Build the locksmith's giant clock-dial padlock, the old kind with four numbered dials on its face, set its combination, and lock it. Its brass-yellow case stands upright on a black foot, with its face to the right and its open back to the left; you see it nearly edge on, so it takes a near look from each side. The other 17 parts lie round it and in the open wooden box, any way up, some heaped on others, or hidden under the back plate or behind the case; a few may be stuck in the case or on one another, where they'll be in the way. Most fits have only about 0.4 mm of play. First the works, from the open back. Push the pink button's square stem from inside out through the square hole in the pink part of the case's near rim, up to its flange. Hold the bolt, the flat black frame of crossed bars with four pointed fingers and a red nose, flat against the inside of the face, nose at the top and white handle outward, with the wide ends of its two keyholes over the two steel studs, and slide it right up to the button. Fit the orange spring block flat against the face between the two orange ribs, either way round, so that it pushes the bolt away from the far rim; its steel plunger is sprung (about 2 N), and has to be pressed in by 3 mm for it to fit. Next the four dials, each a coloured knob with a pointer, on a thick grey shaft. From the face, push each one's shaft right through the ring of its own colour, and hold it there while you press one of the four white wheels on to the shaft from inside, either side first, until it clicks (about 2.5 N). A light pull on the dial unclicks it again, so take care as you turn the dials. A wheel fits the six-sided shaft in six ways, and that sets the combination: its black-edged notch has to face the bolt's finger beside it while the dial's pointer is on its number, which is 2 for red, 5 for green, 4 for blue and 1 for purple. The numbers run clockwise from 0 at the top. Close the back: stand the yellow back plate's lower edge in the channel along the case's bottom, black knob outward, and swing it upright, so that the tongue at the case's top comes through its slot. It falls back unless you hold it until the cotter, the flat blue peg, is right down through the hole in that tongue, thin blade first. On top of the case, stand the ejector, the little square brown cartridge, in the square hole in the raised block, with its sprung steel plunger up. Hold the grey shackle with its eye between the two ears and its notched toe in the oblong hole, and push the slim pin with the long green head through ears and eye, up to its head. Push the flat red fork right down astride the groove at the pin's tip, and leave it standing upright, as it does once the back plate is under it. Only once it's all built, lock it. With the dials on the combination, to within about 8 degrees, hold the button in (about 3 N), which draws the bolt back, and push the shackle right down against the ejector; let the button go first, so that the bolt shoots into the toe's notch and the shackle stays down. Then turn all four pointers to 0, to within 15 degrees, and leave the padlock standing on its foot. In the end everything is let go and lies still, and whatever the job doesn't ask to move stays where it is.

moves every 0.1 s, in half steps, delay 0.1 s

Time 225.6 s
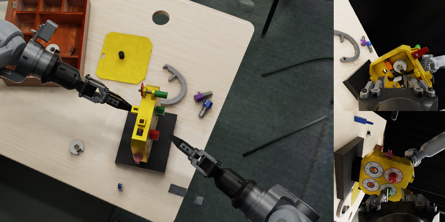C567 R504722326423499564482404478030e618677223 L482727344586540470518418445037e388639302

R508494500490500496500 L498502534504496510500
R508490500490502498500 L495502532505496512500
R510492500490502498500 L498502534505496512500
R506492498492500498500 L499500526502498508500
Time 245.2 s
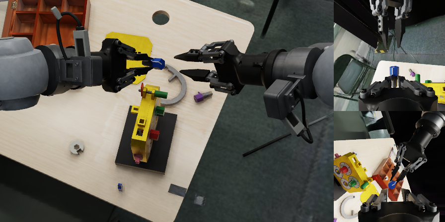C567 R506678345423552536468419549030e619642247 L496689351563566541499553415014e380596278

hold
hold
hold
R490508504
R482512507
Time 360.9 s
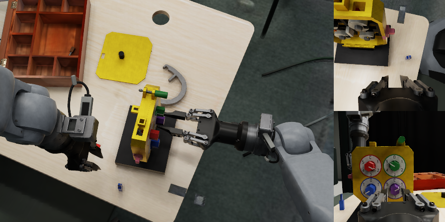C567 R497738341402500520520501598031e585692251 L464745315530595498490501400027e410588305

L505494482498496490500
L505494484498496490500
L509494482499496486500
L507494478497494486500
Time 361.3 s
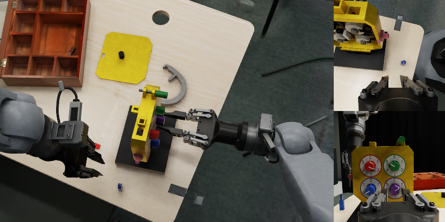C567 R497738341402500520520501598031e585692251 L466744312537593498493501400027e405589302

L505494478497496488500
L505494482498496490500
L505496484498496492500
L507500486500498492500
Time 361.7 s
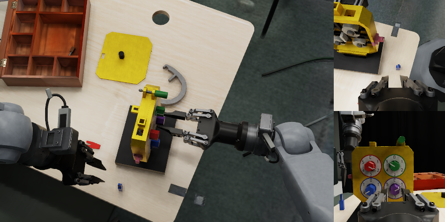C567 R497738341402500520520501598031e585692251 L467743309545589498496500400027e401590300

L507502488500498494500
L505502488
L507502488498498496500
L507502488e486512495
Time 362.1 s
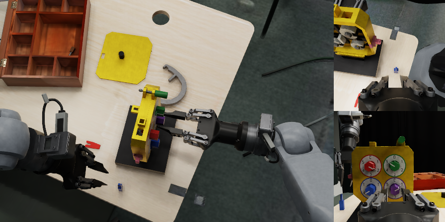C567 R497738341402500520520501598031e585692251 L469743307549587498497500400027e399592299

L504502490500498496500
L504504494
L504508496
L506508498
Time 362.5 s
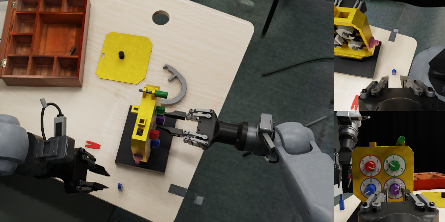C567 R497738341402500520520501598031e585692251 L470744305550586499498499400027e397594299

L506508500
L504508502
L504510500
L504510502
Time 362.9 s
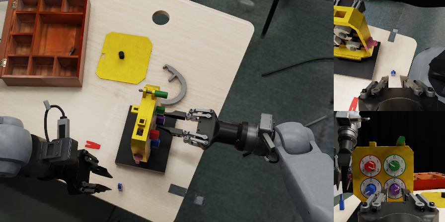C567 R497738341402500520520501598031e585692251 L471745305550586499498499400027e396596299

L504508500
L502504502
hold
hold
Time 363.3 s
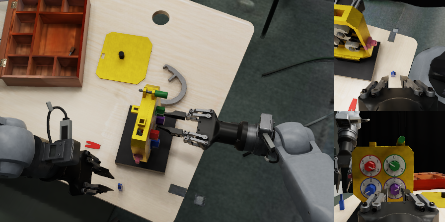C567 R497738341402500520520501598031e585692251 L472746305550586499498499400027e396598300

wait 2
L502506500500504500500
L504512500500506500500
L506514500498506500500
L506512500
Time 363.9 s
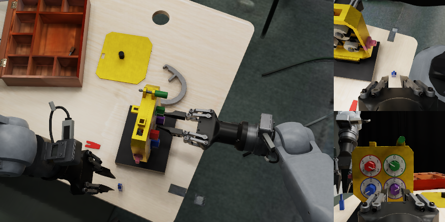C567 R497738341402500520520501598031e585692251 L472748305550586497496499400027e396599301

L506510502500504500500
L504510500500506498500
L502506500
L502506500
